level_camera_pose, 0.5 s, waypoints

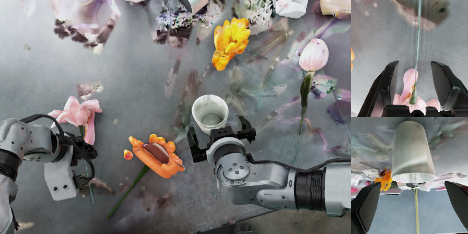R 33 751 164, -15 72 68, -98 -2 -20, 81. L -234 823 114, 22 98 -1, -96 21 -16, 41. Camera 854, -5 97 23, 100 6 0
R508688291485572568402498480081 L442706278522598499404521484041

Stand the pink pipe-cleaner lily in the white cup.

R508684287484573567402497480082 L442707279521598499403521485000
